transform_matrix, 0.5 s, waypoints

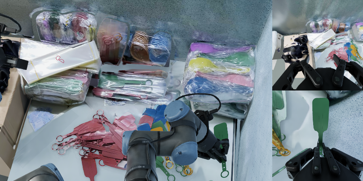R 379 -422 77, -4 -61 -79, 28 -76 58, 14. L 374 278 411, 47 -1 -88, 1 -100 2, 88. Camera -191 -268 1438, 48 13 -87, 26 -96 0
right matrix: 0.959 0.280 -0.039 0.379 0.198 -0.764 -0.614 -0.422 -0.202 0.581 -0.788 0.077; gripper: 0.014
left matrix: 0.882 0.010 0.471 0.374 0.019 -1.000 -0.013 0.278 0.471 0.021 -0.882 0.411; gripper: 0.088

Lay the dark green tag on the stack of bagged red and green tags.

right matrix: 0.693 0.696 0.189 0.409 0.710 -0.613 -0.348 -0.306 -0.126 0.375 -0.919 0.126; gripper: 0.000
